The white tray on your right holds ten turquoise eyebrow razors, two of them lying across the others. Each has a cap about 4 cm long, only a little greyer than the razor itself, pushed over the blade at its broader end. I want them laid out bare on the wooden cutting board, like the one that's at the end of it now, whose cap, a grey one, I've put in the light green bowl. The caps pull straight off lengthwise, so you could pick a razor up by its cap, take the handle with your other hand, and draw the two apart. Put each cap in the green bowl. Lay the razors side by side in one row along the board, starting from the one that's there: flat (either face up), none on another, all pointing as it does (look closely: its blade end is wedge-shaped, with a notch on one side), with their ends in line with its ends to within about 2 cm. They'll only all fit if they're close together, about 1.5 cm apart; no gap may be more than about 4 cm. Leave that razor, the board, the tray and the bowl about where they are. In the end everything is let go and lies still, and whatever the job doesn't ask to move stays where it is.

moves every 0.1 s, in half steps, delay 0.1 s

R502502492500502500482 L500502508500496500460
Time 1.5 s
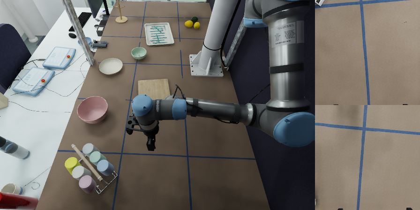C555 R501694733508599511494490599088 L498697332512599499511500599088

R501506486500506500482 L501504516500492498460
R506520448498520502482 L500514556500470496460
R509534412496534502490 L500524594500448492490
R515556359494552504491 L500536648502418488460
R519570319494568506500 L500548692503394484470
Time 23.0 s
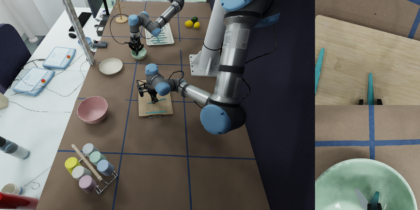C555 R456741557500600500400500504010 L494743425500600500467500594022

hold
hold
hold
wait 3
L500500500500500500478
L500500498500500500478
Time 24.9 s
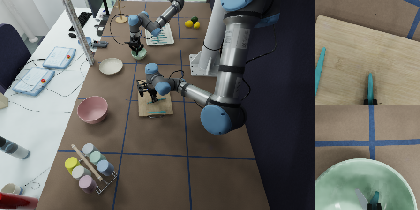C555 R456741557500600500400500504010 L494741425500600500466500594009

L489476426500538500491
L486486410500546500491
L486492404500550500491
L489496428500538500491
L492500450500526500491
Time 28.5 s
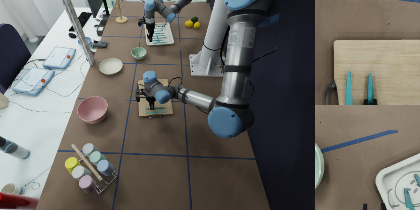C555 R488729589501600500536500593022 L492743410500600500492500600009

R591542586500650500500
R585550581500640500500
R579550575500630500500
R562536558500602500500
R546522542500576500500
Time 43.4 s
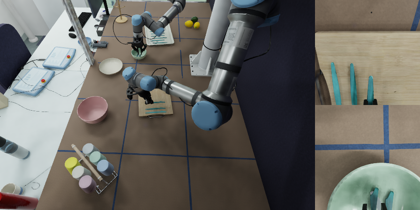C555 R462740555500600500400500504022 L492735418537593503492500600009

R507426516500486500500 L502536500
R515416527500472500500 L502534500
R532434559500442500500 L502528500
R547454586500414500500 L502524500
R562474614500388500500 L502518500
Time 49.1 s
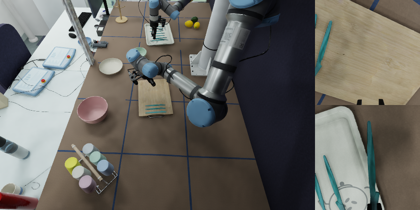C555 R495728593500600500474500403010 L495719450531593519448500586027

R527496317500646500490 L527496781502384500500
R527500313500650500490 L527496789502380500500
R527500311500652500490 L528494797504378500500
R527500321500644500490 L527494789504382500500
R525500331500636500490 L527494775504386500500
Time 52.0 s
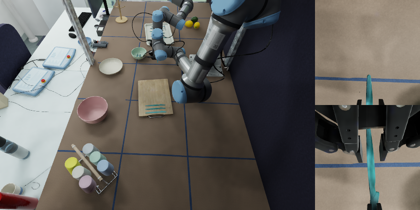C555 R502727545500600500400500504010 L501726525500593537400500500027

L500506502
hold
hold
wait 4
L500498500500498500473
L500498500500496500473
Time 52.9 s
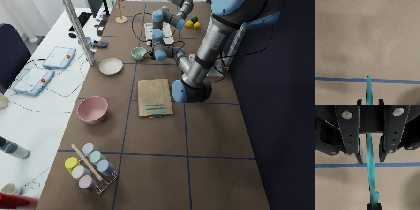C555 R502727545500600500400500504010 L501727525500593537400500500027

L500498500500498500473
hold
R498500502 L500500498500500500488
L500500496500500500491
R498500512 L499500486500500500491
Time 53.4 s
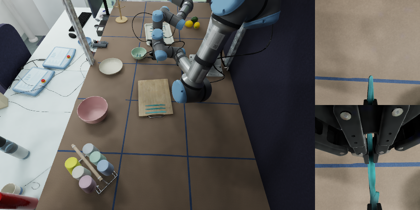C555 R502727545500600500400500504010 L501727525499593537400500499009

R499502522 L499500478500500500491
R499500534 L501500466
R498500542 L498500458
R496500540 L498498454500504500491
R491500534 L496500450500508500491
R461500530 L493500420500526500491
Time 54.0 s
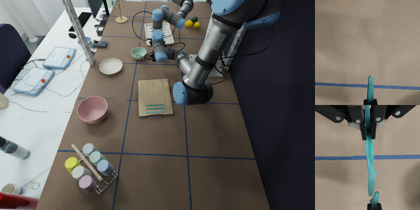C555 R502727550500600500400500504010 L501727520499593537400500499009

R431498525 L490500390500544500491
R375500529 L484500341500570500491
R329500533 L480498303500590500491
R299520534 L477498271500604500491
R281542537 L474498253500614500491
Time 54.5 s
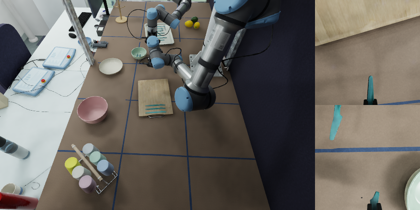C555 R489728554500600501400500504010 L500728502509593535403500525009

R311566531 L474498243502618498491
R343586526 L474496237502620498491
R395572518 L474514235502622498491
R434554511 L471530229502624498491
R464532505 L472542233502622498491
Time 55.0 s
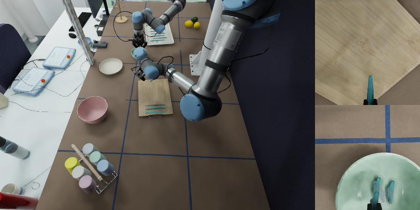C555 R463737559500600500400500504010 L496728466527593524433500574009

R480516501 L472548233502622498491
R490506498 L477542269502604498491
R494502498 L482530305502588496491
R496500498 L487520360500562496491
L493510412500538498491
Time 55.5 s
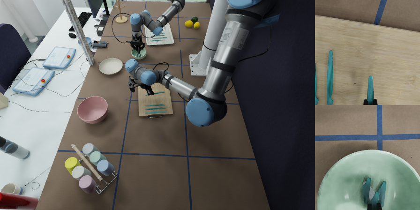C555 R460740560500600500400500504010 L492733433535593507480500598009

L496506452500520498491
L497502476500510500491
L497502486
L498502492
L498500494
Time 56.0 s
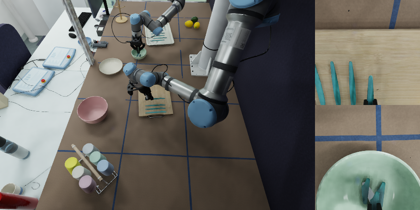C555 R459740559500600500400500504010 L492734425537593503492500600009

hold
hold
hold
hold
hold
R500502502500500500514 L500502502
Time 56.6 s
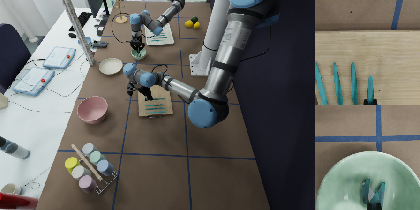C555 R459740559500600500400500504010 L492734424537593503493500600009

R500502502500500500512 L500504502
R500500502500500500512 L500512504
R500496500500500500512 L500520504
R500470500500500500510 L502528504
R500442500 L502536506
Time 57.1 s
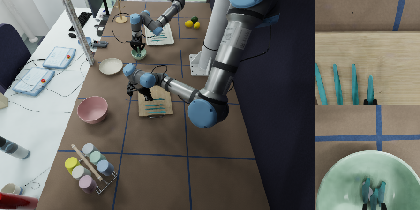C555 R459740559500600500400500504022 L491735424537593503492500600009

R507426516500486500500 L502536504
R513420530500474500500 L502534504
R528438563500442500500 L502528504
R542456592500414500500 L502522504
R553474620500388500500 L500516504
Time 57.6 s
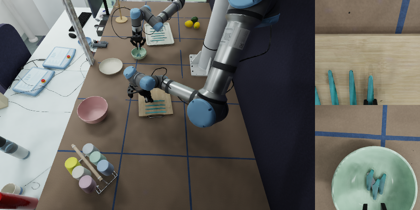C555 R461731563500600500400500493022 L492740424537593503492500600009

R561486638500370500500 L500510504
R568492649500360500500 L500506504
R570496657500354500500 L502504504
R572510659500350500500 L502502504
R572522661500350500500
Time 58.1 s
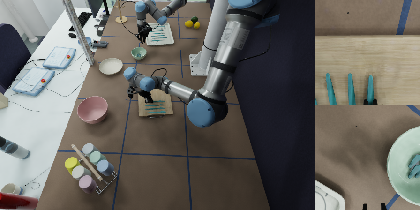C555 R470729583500600500426500433022 L491742424537593503492500600009

R570542655500354500500
R570558651500358500500
R559550626500380500500
R548536602500402500500
R533520569500434500500
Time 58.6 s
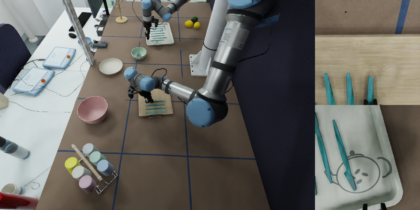C555 R480735606500600500491500400022 L492742425537593503493500600009

R520510541500460500500
R509504522500478500500
R504500510500488500500
R500500504
hold
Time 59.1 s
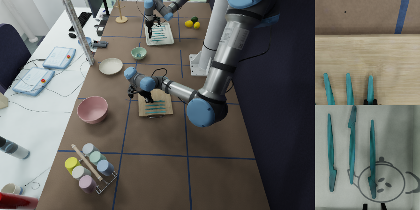C555 R483737613500600500514500401022 L492742425537593503493500600009

hold
hold
hold
hold
R504506500 L500500498500500500514
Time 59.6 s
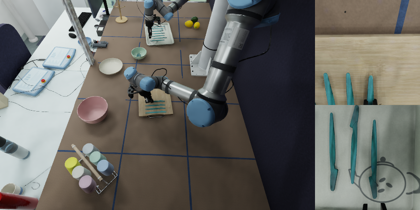C555 R483737613500600500515500401022 L492742425537593503493500600009

R506514500 L500500498500500500507
R516536501 L500500498500500500507
R526556503 L500498498500500500507
R528560505 L500480498
R526556503 L500462500
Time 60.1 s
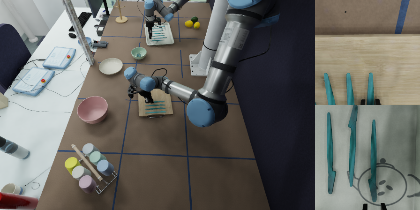C555 R485740613500600500515500401022 L492742425537593503493500600016

R518542503 L500434500
R512528502 L500414500
R508518502 L500420500
R506512502 L500434500
R504508502 L500456500
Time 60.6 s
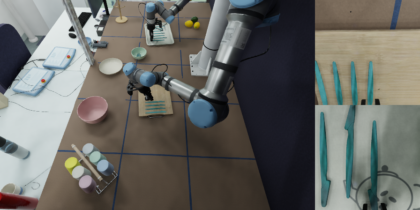C555 R487745614500600500515500401022 L492733425537593503493500600016

R504506502 L500474502
L500486502
L500494502
hold
hold
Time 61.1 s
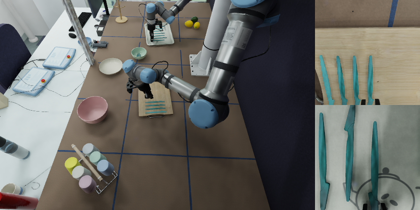C555 R487746614500600500515500401022 L492728425537593503493500600016

hold
R498498500500500500478 L500498500500500500511
R498498500500500500478 L500500500500500500511
R498498500500500500478 L500500500500500500511
L500500500500500500511
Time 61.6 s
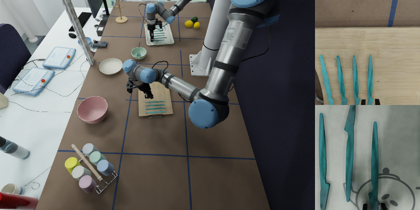C555 R487746614500600500515500401017 L492728425537593503493500600020

R498488498500500500487 L500498500
R498478498500500500490
R498438496500500500490 L500472508500496500500
R500402496500500500490 L501448514500494500500
R503386480500514500490 L504436554500478500500
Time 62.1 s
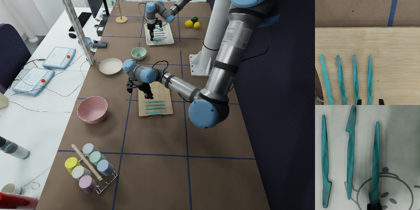C555 R487743614500600500515500401010 L492727425537593503492500600027

R509382464500526500490 L508432590500462500500
R517410421500558500490 L512450646500438500500
R525438383500586500490 L515466690500420500500
R532462347500612502490 L519482727500406498500
R539482320500630502490 L522492749502396498500
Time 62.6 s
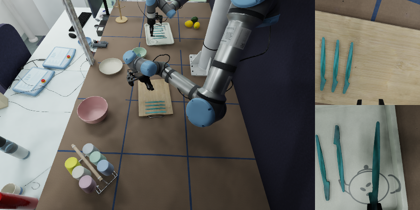C555 R489729606500600500494501400010 L492719440534593511469500595027

R542490304500640502490 L522496759502392498500
R544496296498646500490 L524500767502388498500
R546498292498648500490 L525500775502384498500
R546502292500650500490 L525500785502380498500
R546502296500648500490 L525500785502380498500
